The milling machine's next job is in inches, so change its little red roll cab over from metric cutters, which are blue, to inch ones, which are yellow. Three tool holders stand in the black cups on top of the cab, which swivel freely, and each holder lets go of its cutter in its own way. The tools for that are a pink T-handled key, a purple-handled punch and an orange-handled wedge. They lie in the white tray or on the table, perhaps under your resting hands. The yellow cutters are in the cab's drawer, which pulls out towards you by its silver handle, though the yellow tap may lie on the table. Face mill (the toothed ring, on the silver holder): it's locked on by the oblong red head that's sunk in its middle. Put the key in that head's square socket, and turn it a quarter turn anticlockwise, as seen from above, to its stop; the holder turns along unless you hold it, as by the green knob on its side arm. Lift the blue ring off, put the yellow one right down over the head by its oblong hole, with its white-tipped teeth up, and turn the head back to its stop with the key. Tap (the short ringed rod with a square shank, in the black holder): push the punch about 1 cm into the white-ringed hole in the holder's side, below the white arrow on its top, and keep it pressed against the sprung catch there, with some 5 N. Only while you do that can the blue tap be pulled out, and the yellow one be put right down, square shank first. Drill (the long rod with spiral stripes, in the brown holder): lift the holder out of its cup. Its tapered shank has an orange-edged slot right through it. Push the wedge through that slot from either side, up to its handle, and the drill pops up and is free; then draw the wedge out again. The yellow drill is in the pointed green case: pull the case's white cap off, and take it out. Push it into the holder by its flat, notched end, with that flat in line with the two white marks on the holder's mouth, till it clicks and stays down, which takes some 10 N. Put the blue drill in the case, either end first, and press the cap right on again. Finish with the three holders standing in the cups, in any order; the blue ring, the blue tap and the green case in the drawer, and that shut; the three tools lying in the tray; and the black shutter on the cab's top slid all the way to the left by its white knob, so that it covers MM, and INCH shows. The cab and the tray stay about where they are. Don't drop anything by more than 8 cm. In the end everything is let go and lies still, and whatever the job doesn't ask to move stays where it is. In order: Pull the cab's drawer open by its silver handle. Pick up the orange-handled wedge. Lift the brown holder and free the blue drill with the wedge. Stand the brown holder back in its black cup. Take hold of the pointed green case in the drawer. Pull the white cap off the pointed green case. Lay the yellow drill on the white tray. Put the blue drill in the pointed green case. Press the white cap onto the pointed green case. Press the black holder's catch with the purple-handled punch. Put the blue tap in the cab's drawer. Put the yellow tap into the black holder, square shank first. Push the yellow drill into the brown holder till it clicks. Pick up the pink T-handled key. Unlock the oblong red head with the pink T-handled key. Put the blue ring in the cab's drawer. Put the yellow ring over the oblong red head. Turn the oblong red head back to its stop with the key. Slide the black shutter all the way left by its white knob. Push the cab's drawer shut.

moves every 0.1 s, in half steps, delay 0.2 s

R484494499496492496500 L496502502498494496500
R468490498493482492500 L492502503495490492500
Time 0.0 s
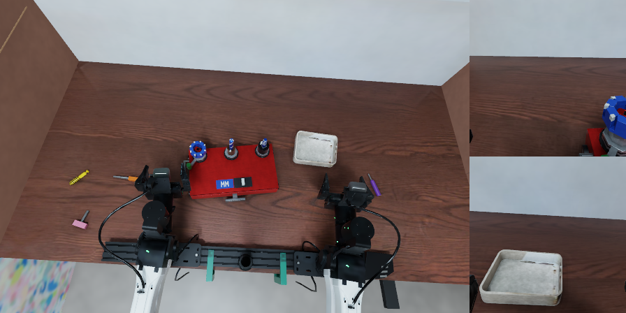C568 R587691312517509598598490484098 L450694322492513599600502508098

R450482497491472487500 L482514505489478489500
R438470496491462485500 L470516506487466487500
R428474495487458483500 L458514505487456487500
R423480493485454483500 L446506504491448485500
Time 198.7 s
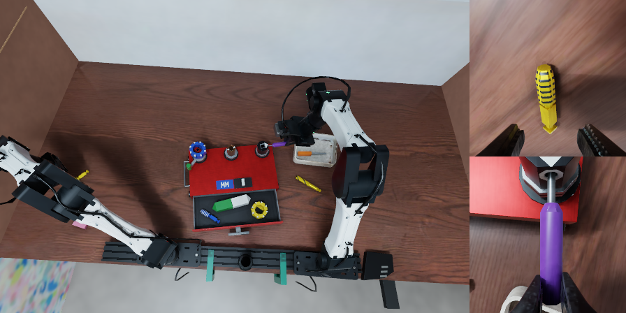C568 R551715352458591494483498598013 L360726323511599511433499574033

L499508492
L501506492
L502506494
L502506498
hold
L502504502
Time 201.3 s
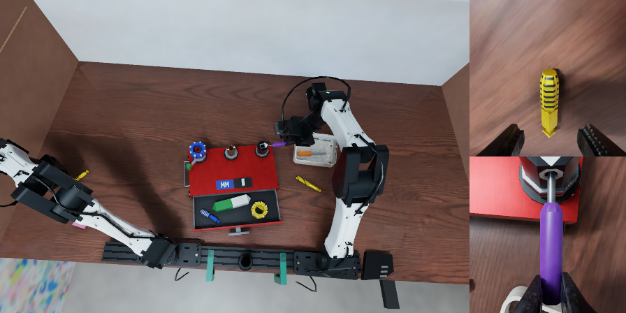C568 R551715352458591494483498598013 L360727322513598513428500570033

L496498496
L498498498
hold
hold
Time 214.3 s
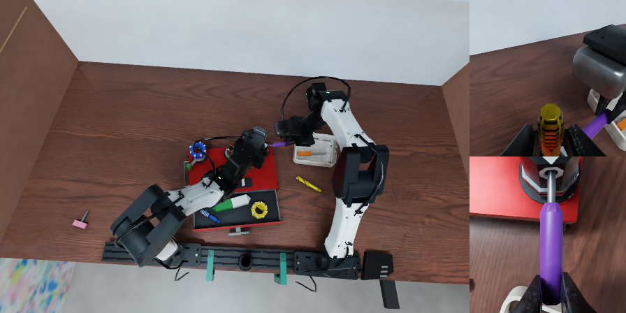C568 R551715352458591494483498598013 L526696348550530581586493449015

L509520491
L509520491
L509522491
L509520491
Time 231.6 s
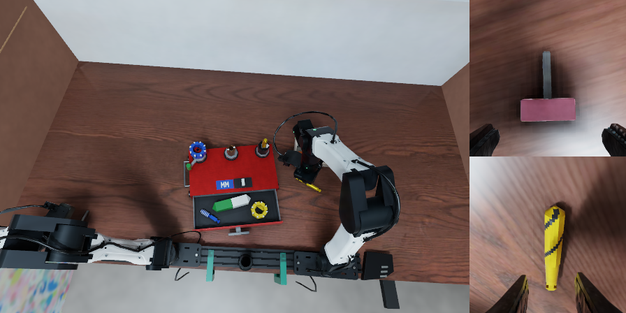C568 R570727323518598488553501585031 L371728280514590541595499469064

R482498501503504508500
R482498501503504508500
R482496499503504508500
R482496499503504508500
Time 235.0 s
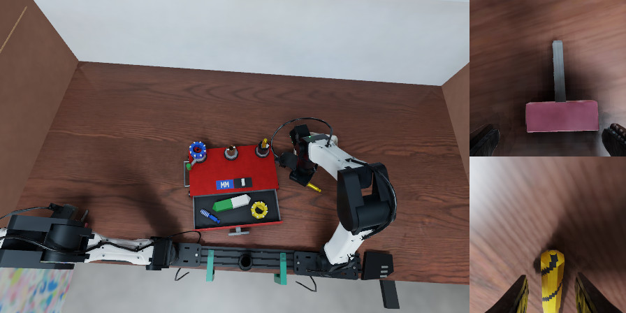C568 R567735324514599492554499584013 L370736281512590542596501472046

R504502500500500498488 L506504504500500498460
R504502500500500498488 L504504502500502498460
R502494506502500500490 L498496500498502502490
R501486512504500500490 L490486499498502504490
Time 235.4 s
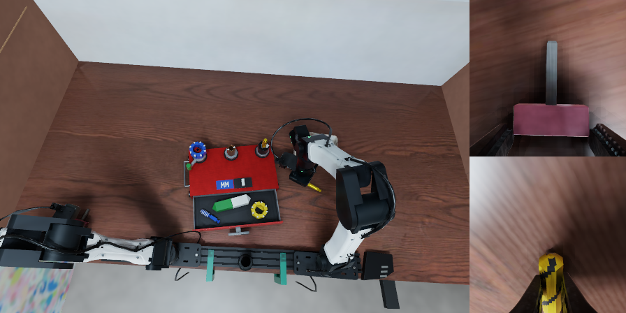C568 R568735324515599492554498584013 L371736282512589544596501472046

R495464518508500503490 L484466499499500508490
R488444527512500505490 L476448500499500512490
R481422523513500509490 L490428503499502510490
R473404520517502515490 L496410504499502512490
R461406521525504520490 L513412513501502514490
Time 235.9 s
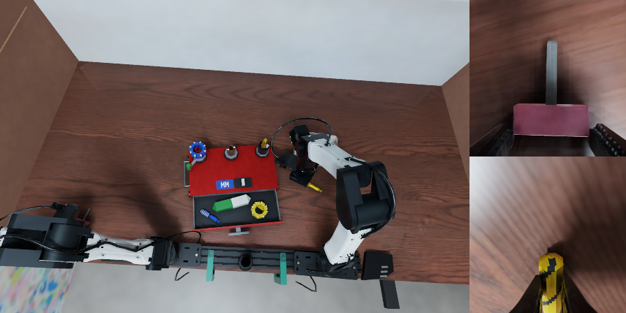C568 R568733323515598490554500584013 L373735282516589543596497472046

R449416521530506524490 L528426522501500514490
R447432518526506524490 L546444523503500508490
R443438514526506528490 L560458528502498502490
R441442514528508530490 L564460532504496502490
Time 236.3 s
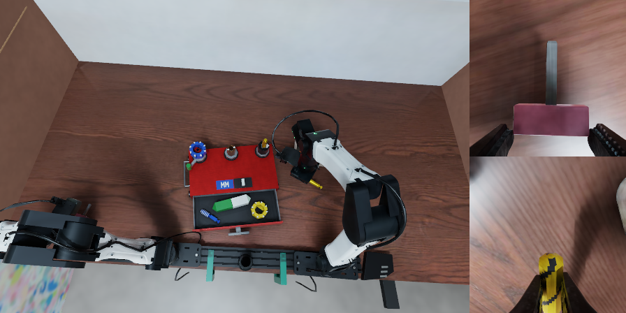C568 R564722325509600500556495583013 L379726285514589543595499470046

R435440512528510532490 L567458538506496504490
R450454505520508525490 L538462528506494506490
R450456503520508525490 L538464530506494506490
R448454505522508527490 L546464533508494503490
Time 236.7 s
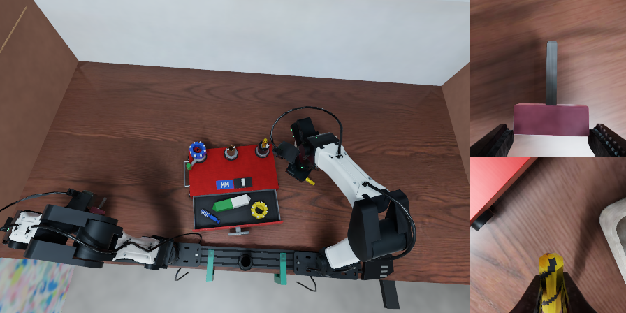C568 R557716327499599512560491580013 L392723290518588543595496469046

R440444508526508530490 L563460538508494503490
R439440510528508530490 L561458542510494503490
R442442508526510530490 L563460542510494503490
R444444508526510528490 L565462542510492501490
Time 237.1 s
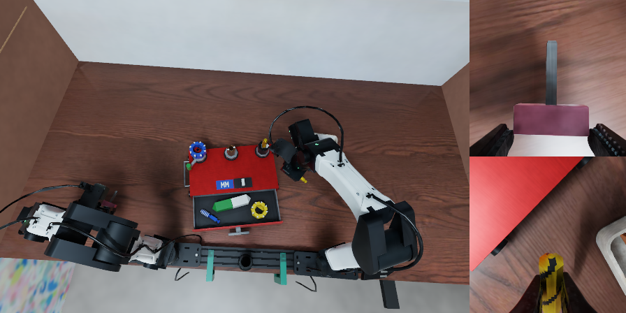C568 R550712329490597524564487576013 L403720296519588545595495470046

R460456503518508523490 L540468529508492501490
R460456503520508523490 L540468529506492502490
R456454507524510525490 L550470531506492502490
R450446507526510526490 L564466534506492502490
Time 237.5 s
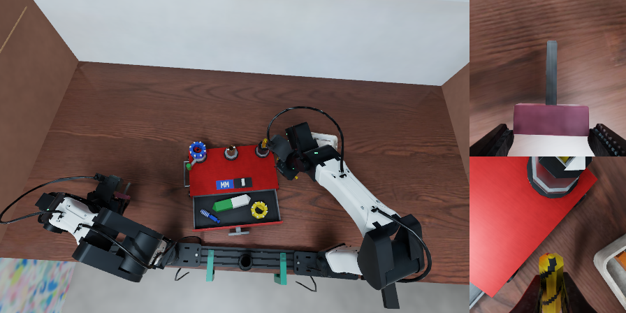C568 R545708331484592535568485571013 L412717301520586546595494470046

R448444507526512526490 L564464536506490502490
R449446509526512528490 L565466538506490500490
R452448507526512526490 L562470534506488498490
R456454507524512525490 L560468532506486498490
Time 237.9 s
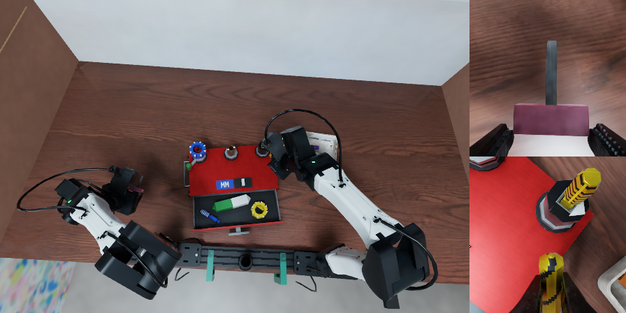C568 R536703333474584548573484567013 L425714307521586548595495468046

R456456507524512525490 L562468534506486496490
R458460509522514525490 L562468536506484496490
R472466504515512519490 L538476524504484496490
R474464506517512519490 L535474522504482496490
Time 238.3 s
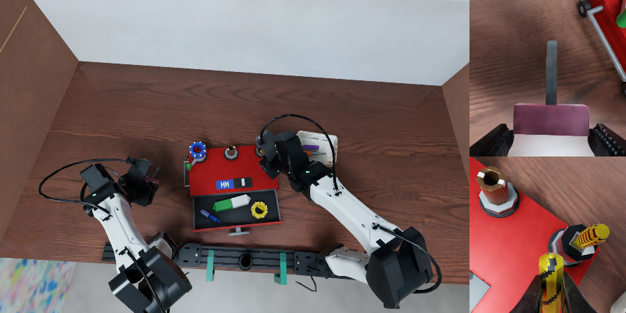C568 R528700335468574559577485562013 L439710313523583550594493467046

R469462510521512521490 L540468529506484498490
R461462511523512521490 L555460537508486497490
R472468506515510517490 L534466528506484498490
R474472508515510517490 L532464532506480498490
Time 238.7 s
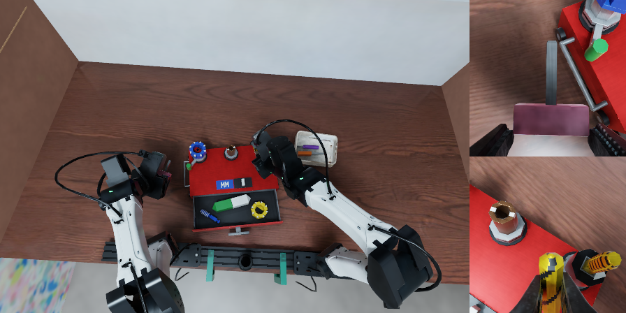C568 R522697337464565567581486557013 L449707318526582552594490468046

R469472512519512519490 L537456542508480497490
R461472513521512521490 L549448549512480497490
R474482506513510513490 L529450542512480499490
R475480510517512515490 L529452546510478497490
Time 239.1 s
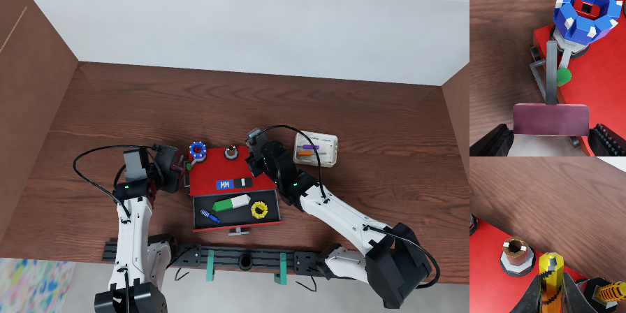C568 R516693339461553575584488552013 L459706322528581551594486470046

R465470514523514521490 L533458548508478497490
R463472512521512521490 L539456550510478497490
R469478512519514519490 L523460541510478495490
R473476514519516519490 L508462536510478495490
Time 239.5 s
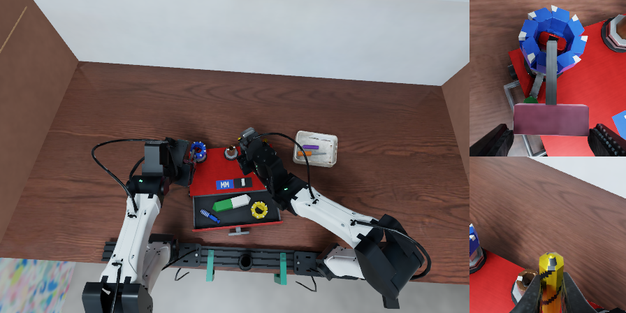C568 R509691341460540582587491548013 L469705326529581551595483474046

R475476514519514519490 L500462530510482497490
R485480511515512513490 L500460530512486499490
R491488509513512513490 L496458528514490499490
R491490509513510513490 L492458527514492501490
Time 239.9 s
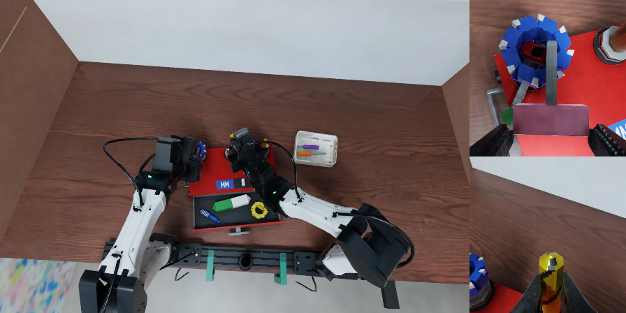C568 R504688344461528588591495542013 L471705327528582550596479481046

R494494504509508509490 L492456527514494503490
R500502502504506506490 L490456527516494503490
R502500500504504506490 L490458525516494503490
R502504500504502506490 L492458525516494503490
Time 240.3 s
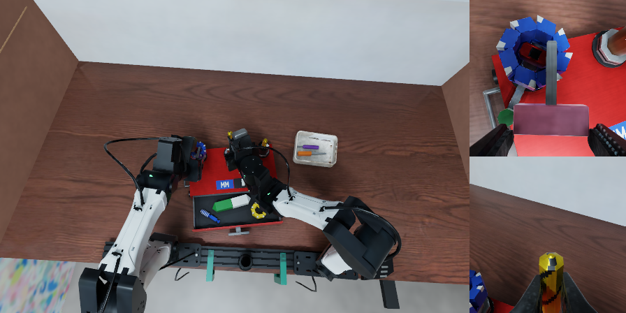C568 R502689345464522591592496538013 L472705327528582550596478482046

R500504498 L491462521514496503490
R500500498 L493472512510498503490
R498492498504500506490 L496484506506498502490
R498488498504500506490 L496494502
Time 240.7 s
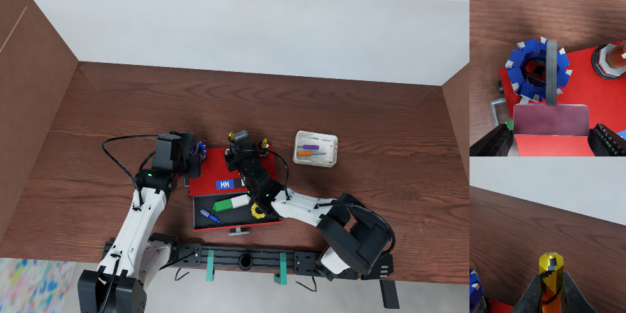C568 R503692345464521591593497537013 L471701330526579555596480482046

R500490498
R500488498
R498488498
R498488498
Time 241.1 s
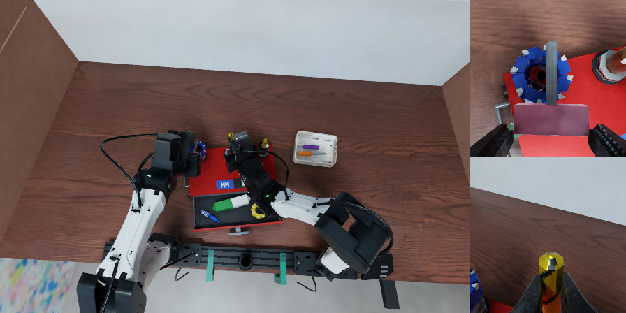C568 R503692345464520591593497537013 L471700330526578556597481483046

R498488498
R500490500
R500490500
R500490500
R500492500
R500492500
R500492500
R500492500
R500492500
R500492500
R500494500
R500496500
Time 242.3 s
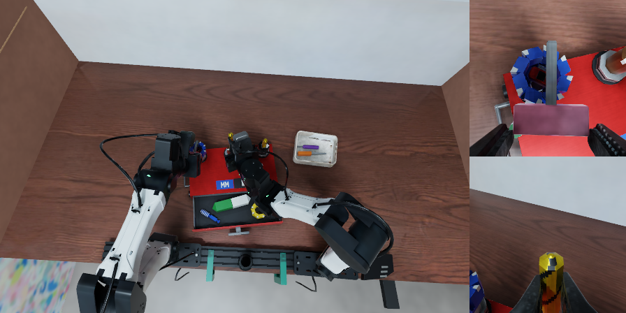C568 R503691345464519591593498537013 L471700330526578557597481483046

hold
hold
R500504500
R500510498
R500518498
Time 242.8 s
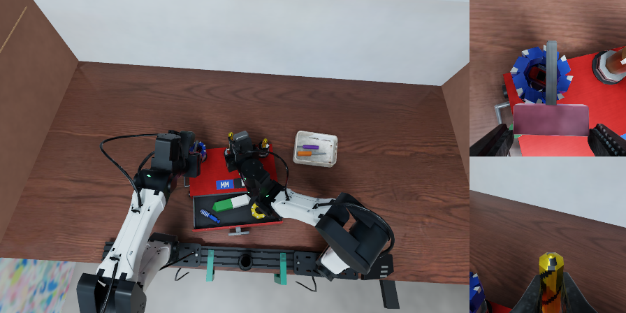C568 R503690345464518591593498537013 L471700330526578557597481483046

R500530496496500496490
R500538496494500494490
R500544496494500494490
R500548498496500494490
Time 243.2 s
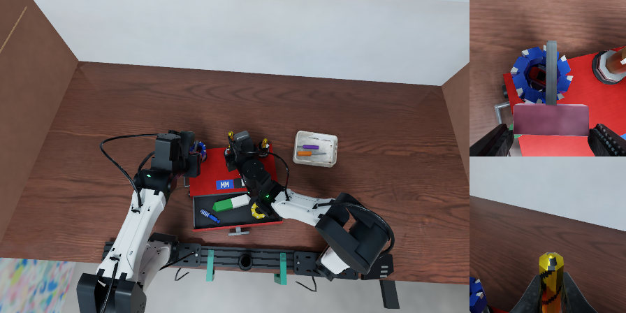C568 R502689345463516592593500537013 L471700330526578557597481483046

R500552498493500492490
R500554498493502490490
R500546498493502492490
R500542500493500492490
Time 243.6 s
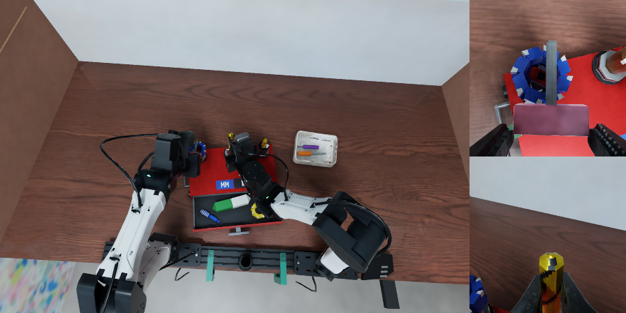C568 R502691344463515592593500537013 L471700330526578557597481483046

R502540500493500492490
R500538500493500492490
R500538500493500492490
R502532500496500494490
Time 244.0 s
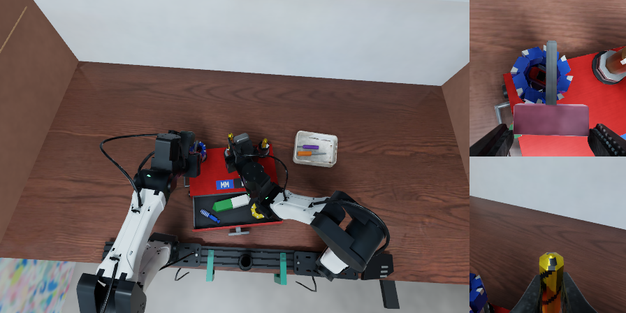C568 R502692344464515592593500537013 L471700330526578557597481483046

R500520500
R500508500
hold
hold
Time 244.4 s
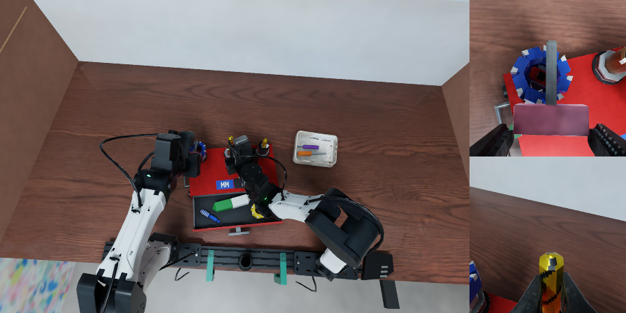C568 R503696344464518592593498537013 L471700330526578557597481483046

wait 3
R498506498
R498510496500502498490
R500520496
R502526494500506496490
R502530496500506496490
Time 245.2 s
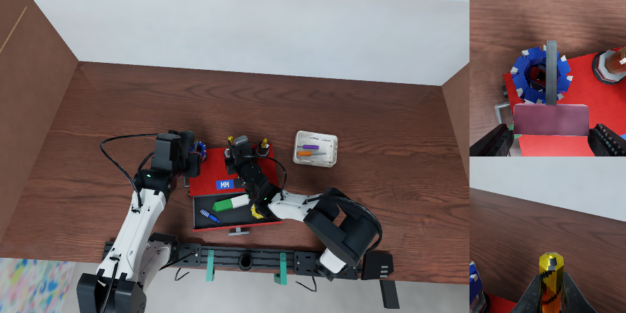C568 R502697344464518592593499537013 L471700330526578557597481483046

R504534498500504496490
R504526498
R502524498
R502524498
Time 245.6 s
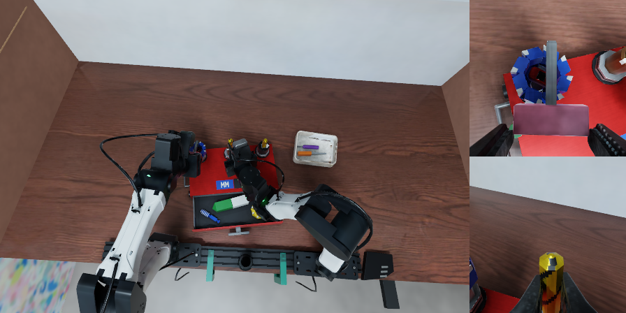C568 R502701344466517592594498535013 L471700330526578557597481483046

R502530496496502494490
R502530496496500494490
R502532496496500494490
R500538494496500494490
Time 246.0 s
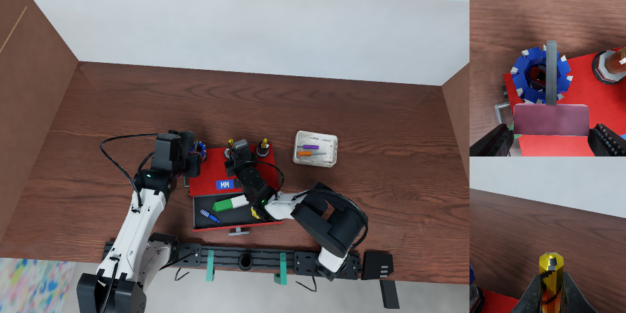C568 R502701344466515593594499534013 L471700330526578557597481483046

R500540496496500494490
R500540496493498492490
R498540496493498492490
R498538494493498492490
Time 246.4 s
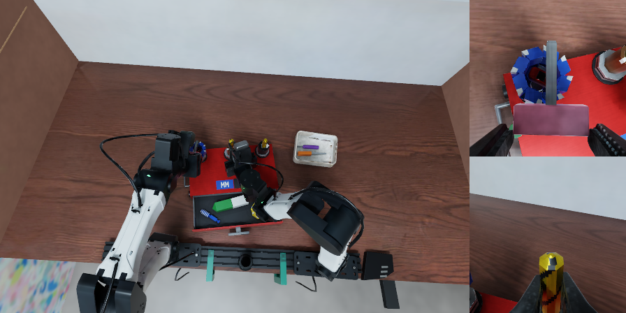C568 R503701345468513594595500532013 L471700330526578557597481483046

R498538494491496491490
R498538494491496491490
R498538494491496491490
R498538494491496491490
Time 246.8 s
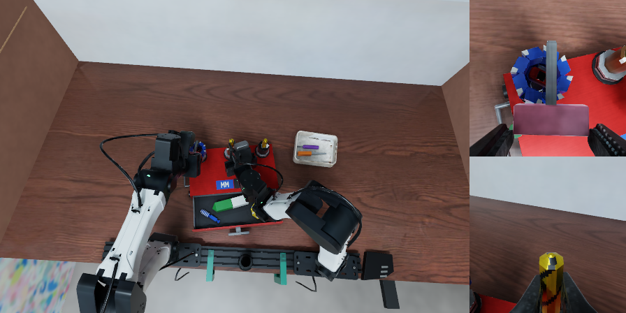C568 R503701345468512594595500532013 L471700330526578557597481483046

R498532494493496492490
R500522496494498494490
R500522496494498494490
R500522494494498494490
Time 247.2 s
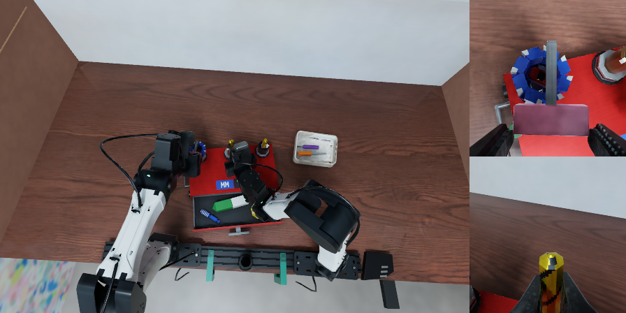C568 R503703345468513594595500532013 L471700330526578557597481483046

R500522496494498494490
R500522496494498494490
R500522496494498494490
R500522496494498494490
R500522496496498494490
R500522494494496494490
R500522494494498494490
R500516494496498494490 L498504474498502502490
R500512496496498496490 L494508446
R500504494496498496490 L493518422492506507490
R500496494 L496538406487508511490
R500492494 L501546420485510513490
R502490494 L504564432481508517490
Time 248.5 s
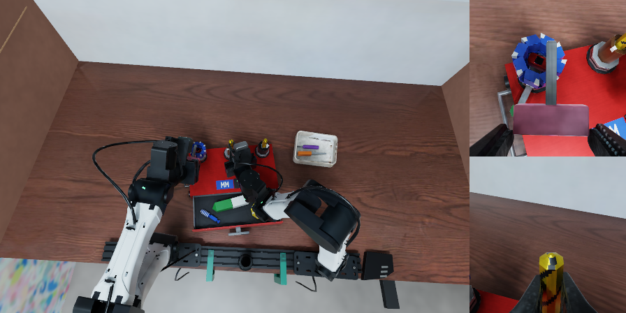C568 R503703345468514594595499533013 L470698321526578557596482480046

R502490496 L508582437475508524490
R502488496 L506592437472506526490
R500496496498498500518 L501600452474500528490
R500504496498498498518 L498608464476496530490
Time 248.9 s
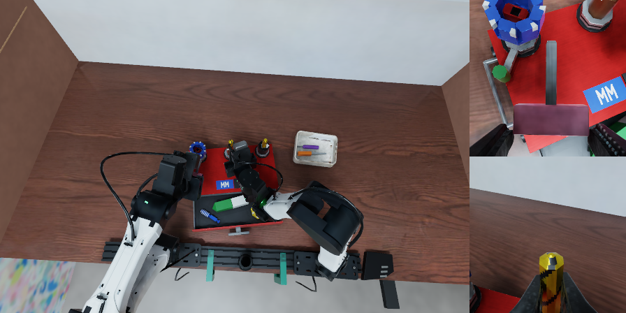C568 R503703344468515593594498533013 L473704311524584550595490472046

R500504498500498500514 L494596474478492526490
R498474500507500508500 L485584481483488519490
R498458500509500509500 L481572489491486513490
R501446488511500509500 L485560491495488508490
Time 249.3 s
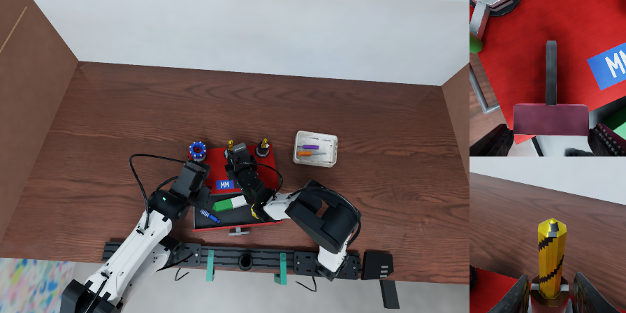C568 R503709343467522592594495534030 L475716309514590542596498471046

R506438476513500509500 L489548493496492504490
R509430455512496505500 L494532496498494502490
R511422447516494503500 L494526494496494502490
R507424455516488495500 L491526489494494504490
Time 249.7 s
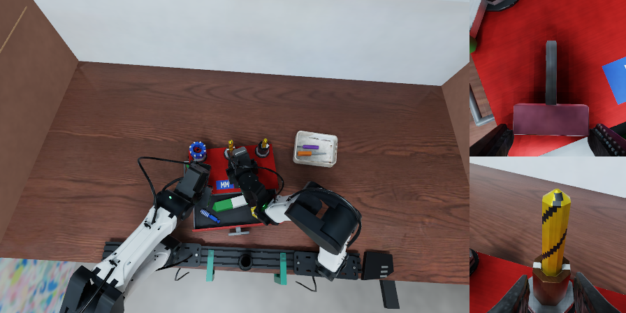C568 R504710338466524591593494537030 L476720311513588545596499474046

R506434470515484487500 L489528485492496505490
R501430486519480479534 L489528485492496505490
R494424494521476477534 L489528483492496505490
R488422495522472474516 L489528483490496505490
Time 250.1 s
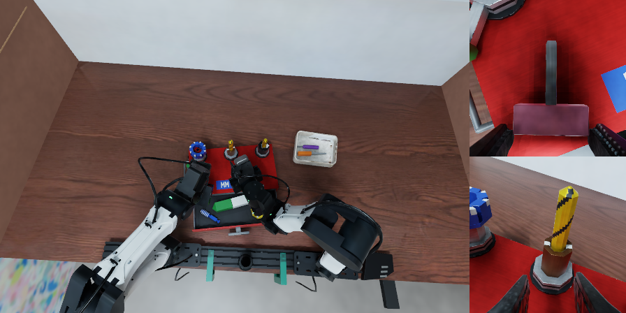C568 R506707331461527588588484544048 L476720312513588546597499474046

R486418497522472472500 L489528483490496505490
R484420493522470472500 L491522487492496503514
R480416495524470474500 L493514490496498502512
R478412495526468474500 L500498498500498500510
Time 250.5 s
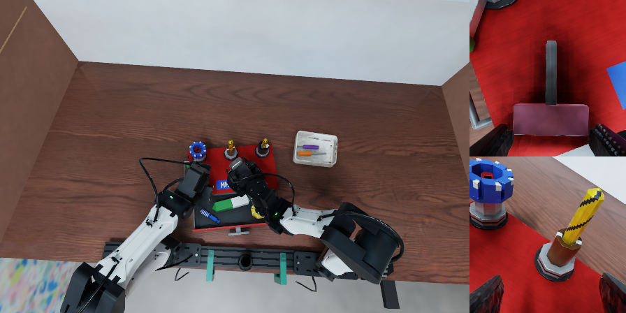C568 R506707328455537581574465557064 L475722310512589544597499475046

R476414494524468474500 L502486506504500498500
R473414490524466474500 L507464510508502495500
R471414490527466476500 L511442513509504491500
R471414490527466476500 L495422516509502491500
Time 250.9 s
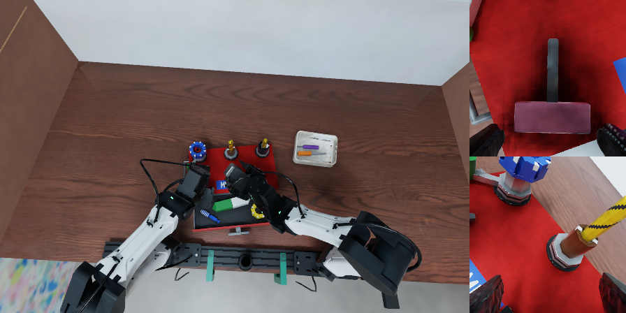C568 R505707324451548573553450569064 L474723310511589543597500476057

R475416492524468474500 L483410521511500489500
R476416496525470480500 L457428519508500493500
R472414498525474488500 L441450516506502496500
R474416500523476490500 L433464510504506500500
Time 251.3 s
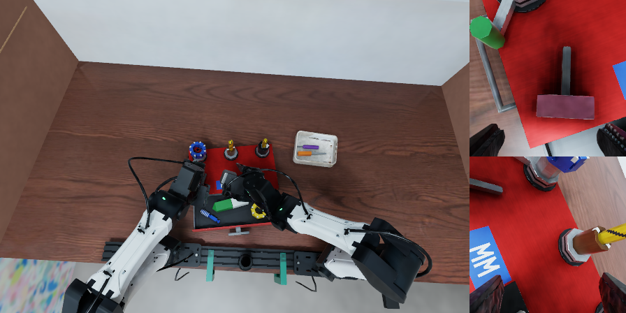C568 R505707320452559565529441575064 L469714311510588546598499481057

R476420502522482497500 L454468509506512498500
R478420507522484497500 L457466511506516498500
R482426507522486493500 L447466510506518498500
R485430509521486489500 L435466510506518498500
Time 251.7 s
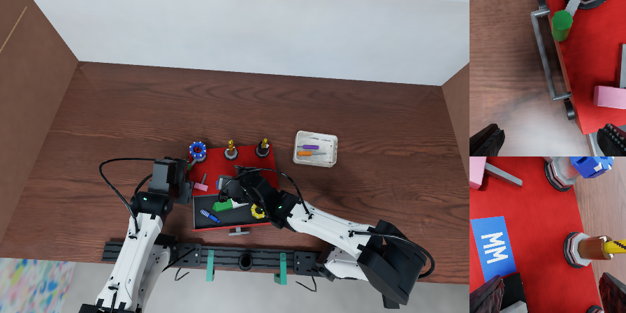C568 R504707318453564561513437576064 L457713310507590544599499486057

R485430513522490495500 L455468513508522497500
R485434513522488493500 L455470515508526497500
R485440509519488489500 L447466514510526497500
R483444509519486487500 L431464517512524499500
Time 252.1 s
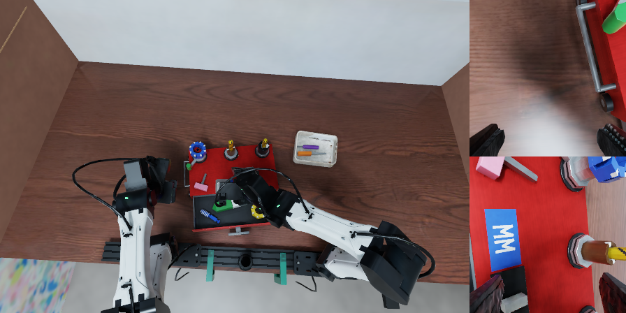C568 R504707317455568558500435576064 L445711310507590543599499487057

R481444513520488493500 L449464517514526499500
R479446513517488489500 L449466517514528503500
R477448512517486485500 L441466516512526503500
R471446512519482483500 L425464519512524507500
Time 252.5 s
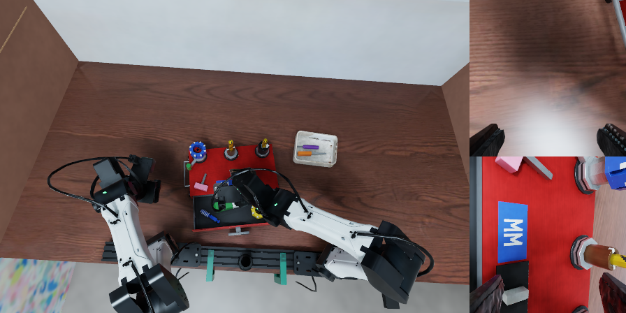C568 R504707315459573555486436576064 L433711310509591541599497483057

R475444516520488493500 L449468517512522505500
R465446516519484487500 L473478514510522503500
R457450517519480479500 L487488509508520499500
R445450516518474473500 L491488511508514499500
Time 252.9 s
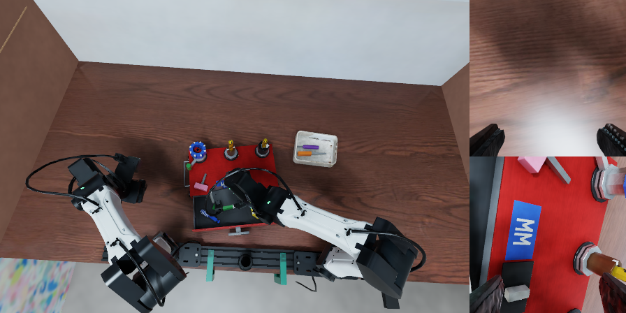C568 R502708313464578551471438573064 L424710310510591540597500477057

R445450518520472471500 L493482512510510499500
R445450518520472471500 L497476514512508499500
R445450518520470471500 L497478514512506497500
R445452518520470471500 L497478514510504497500
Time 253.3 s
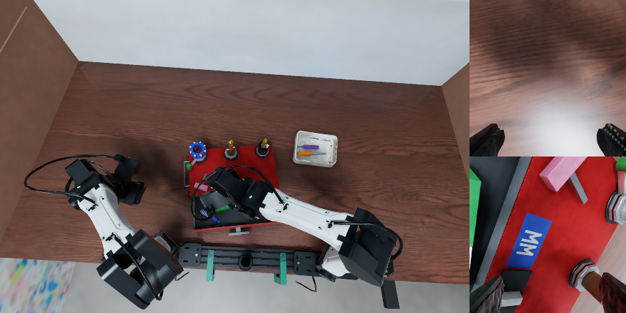C568 R495708312475585546447448567064 L423711309512591539596499473057

R443452518520470471500 L497478514510504497500
R443454518520470471500 L497482512508504499500
R445454520520470471500 L498488506506502500500
R445454520520470471500 L500494502
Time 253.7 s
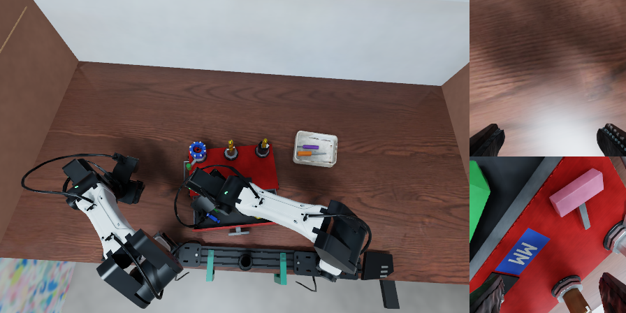C568 R488709311487589543426462556064 L423709311513590542596500471057

R445456520520470471500
R443458518520468471500
R445458516520468471500
R451462515518470471500
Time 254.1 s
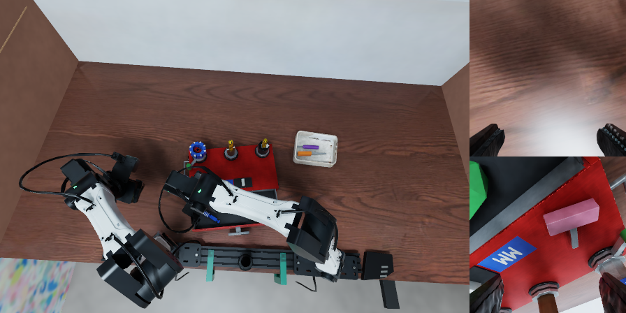C568 R482710310500590543412480543064 L423708311513589543596500471057

R457466515518472471500
R469476518517480481500
R477482518515486491500
R485482517514492497500
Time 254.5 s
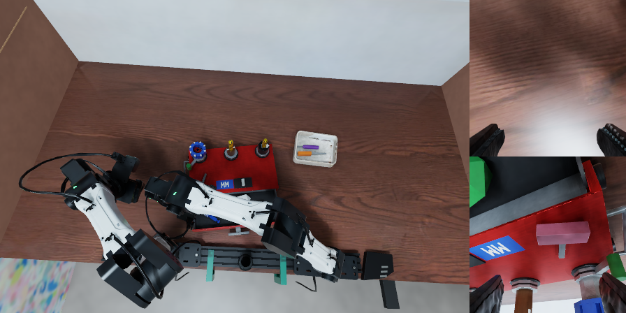C568 R477712309512588546404498529064 L423708311513589543596500471057

R487478517512494499500
R485474515512494501500
R485476515512496503500
R485476515512496507500
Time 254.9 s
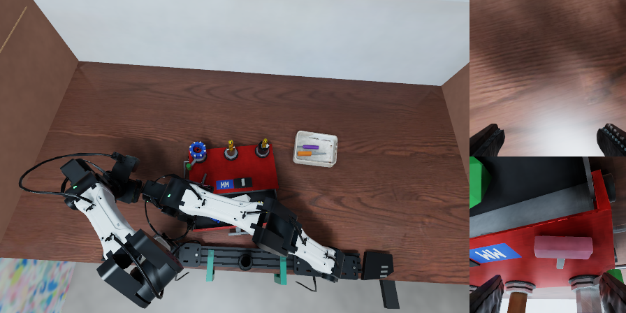C568 R477715310516587546404504527064 L423708311513589543596500471057

R485478515512496507500
R489480513511496507500
R491478513510498505500
R491474513510498505500
